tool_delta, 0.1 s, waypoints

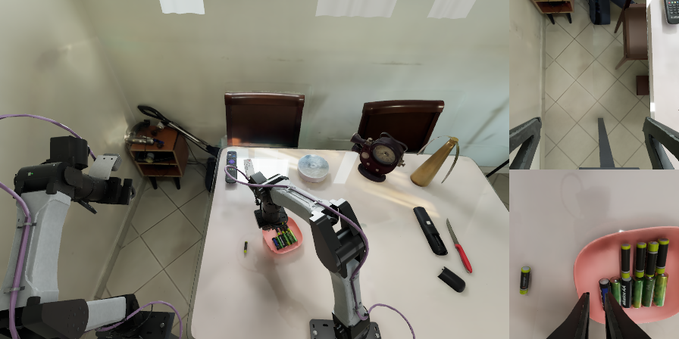R 58 819 417, 1 100 -1, 96 -1 27, 13. L -389 580 402, 1 88 48, 100 2 -5, 90. Camera 885, 0 76 64, 100 0 0

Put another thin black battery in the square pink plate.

R492472483502502512501 L500500500
